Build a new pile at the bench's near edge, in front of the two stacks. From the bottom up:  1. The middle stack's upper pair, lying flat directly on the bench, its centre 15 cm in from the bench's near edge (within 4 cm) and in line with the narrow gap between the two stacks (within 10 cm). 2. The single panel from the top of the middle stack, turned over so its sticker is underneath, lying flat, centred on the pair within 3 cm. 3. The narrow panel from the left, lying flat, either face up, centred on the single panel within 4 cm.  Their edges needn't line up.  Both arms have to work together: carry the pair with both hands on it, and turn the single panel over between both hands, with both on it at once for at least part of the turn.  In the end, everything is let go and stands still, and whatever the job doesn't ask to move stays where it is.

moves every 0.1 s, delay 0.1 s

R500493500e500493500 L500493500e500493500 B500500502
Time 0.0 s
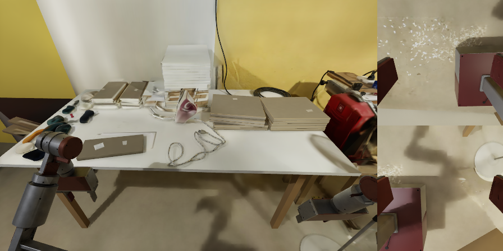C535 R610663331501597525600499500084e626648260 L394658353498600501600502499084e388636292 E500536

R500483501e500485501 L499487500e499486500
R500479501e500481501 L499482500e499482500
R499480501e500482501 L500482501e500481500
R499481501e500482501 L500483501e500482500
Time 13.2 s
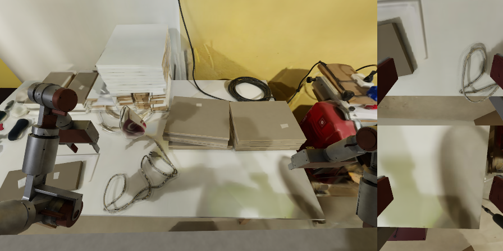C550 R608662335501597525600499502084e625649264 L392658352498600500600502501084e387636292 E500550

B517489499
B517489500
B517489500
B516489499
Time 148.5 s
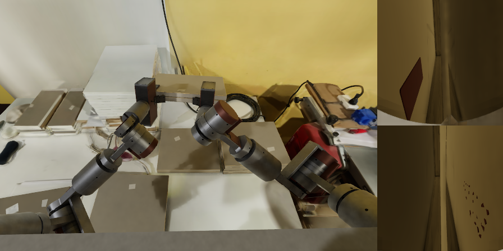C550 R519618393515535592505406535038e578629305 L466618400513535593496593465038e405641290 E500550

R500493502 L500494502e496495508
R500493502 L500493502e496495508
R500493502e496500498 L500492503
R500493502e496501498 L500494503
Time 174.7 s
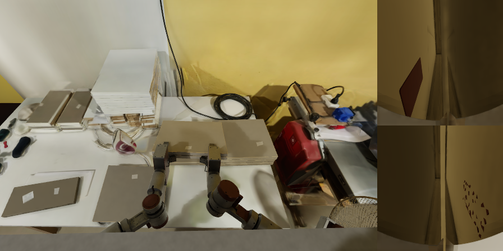C549 R523679366507534594502406534038e589656254 L470679369505533594499594467038e404658244 E500550

B481494500
B480494500
B480494500
B480495500
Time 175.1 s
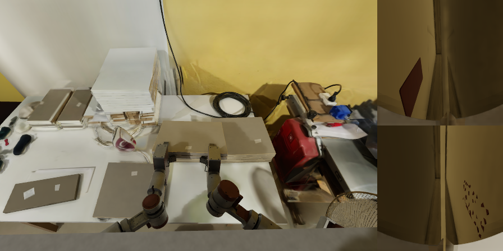C550 R526678365506534594502406534038e592656253 L472679368505533594499594467038e407657243 E500550

B481495500
B481495500
B481494500
B481494500
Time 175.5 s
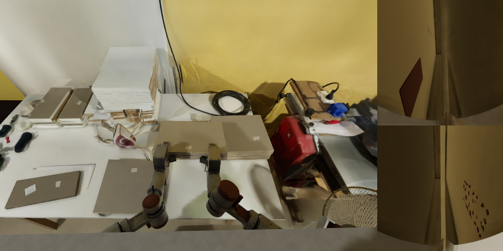C549 R526676368507534594502406534038e592654256 L473676371505533594499594467038e407655246 E500550

B480494500
B480494500
B480494500
B481494500
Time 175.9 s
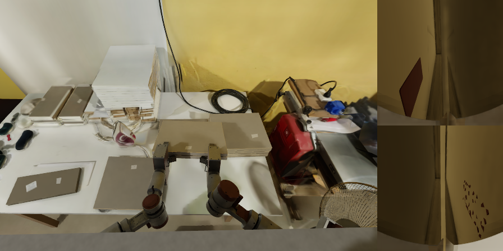C550 R526680366507534594502406534038e592657253 L473680369506533594499594467038e406658245 E500550

B481495500
B481495500
B481495500
B481494500
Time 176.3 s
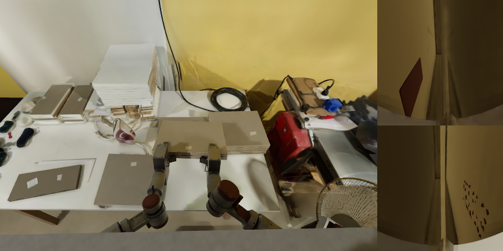C549 R525679366507534594502406534038e591656254 L471679370505533594499594467038e405657245 E500550

B481494500
B481494500
B481494500
B480494500
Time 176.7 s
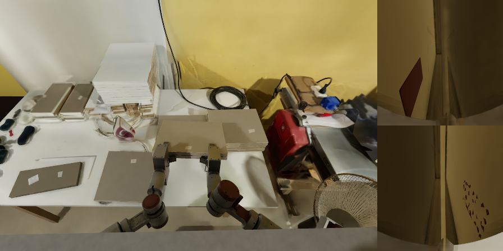C550 R523679364506534594502406534038e589657252 L469680367505533594499594467038e404658242 E500550

B480494500
B480495500
B481495500
B481495500
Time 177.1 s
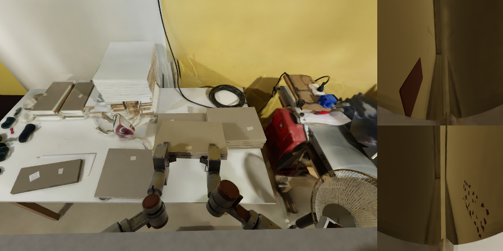C550 R524679365507534594502406534038e591656252 L471679368505533594499594467038e405658243 E500550

B481494500
B481494500
B481494500
B481494500
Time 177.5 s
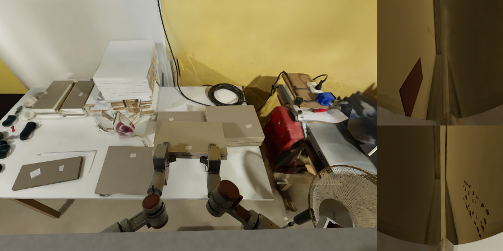C549 R524675368508534594502406534038e589653255 L471676371506533594499594467038e404654247 E500550

B481494500
B480494500
B480495500
B480495500
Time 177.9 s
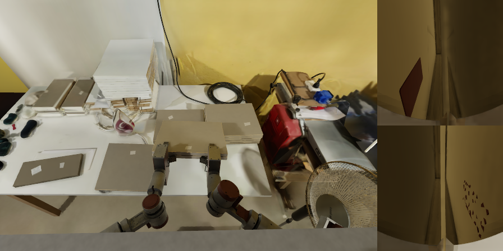C550 R524680366507534594502406534038e590657253 L471680369505533594499594467038e404658244 E500550

B481495500
B481494500
B481494500
B481494500
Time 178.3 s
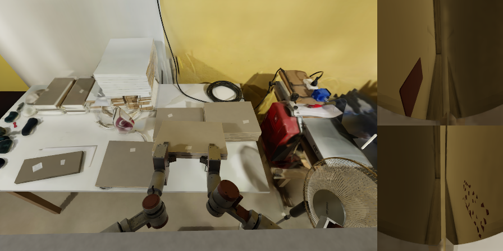C549 R520678367506534594501406534038e587655256 L466678370504533594499594467038e402656244 E500550

B481494500
B480494500
B480494500
B485496500
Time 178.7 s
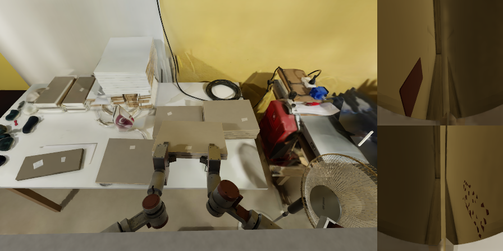C550 R527676367505534594501406534038e595653256 L473676369504533594500594467038e409654243 E500550

B490497500
B495498500
hold
hold
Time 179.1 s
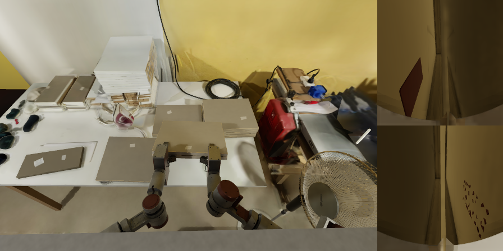C550 R525678365506534594502406534038e592656253 L472678368505533594499594467038e406657242 E500550

R500506500e502506500 L500506500e502506500
R500513500e503513500 L500513500e502513500
R500518500e502518500 L500518500e502518500
R500518500e502519499 L500518500e502518501
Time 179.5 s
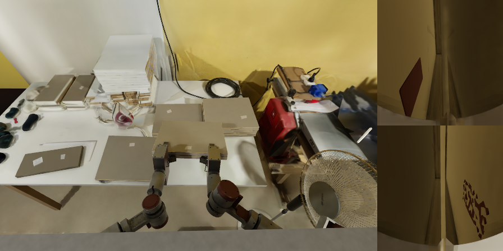C550 R525680365507534594501406534038e591657253 L471680369505533594499594467038e405658244 E500550

R500518500e502518499 L500518500e501518501
R500512500e502512499 L500512500e501512501
R500506500e502506499 L500506500e501506501
R500503500e501504499 L500503500e501503501
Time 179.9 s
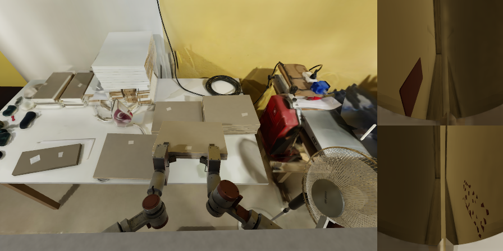C550 R527680366506534594501406534038e594657255 L474680369505533594500594467038e408658244 E500550

R500502500e501505499 L500502500e501504501
R500503500e502506499 L500502500e501505501
R500504500e502505499 L500503500e501504501
R500503500e502504499 L500503500e501503501
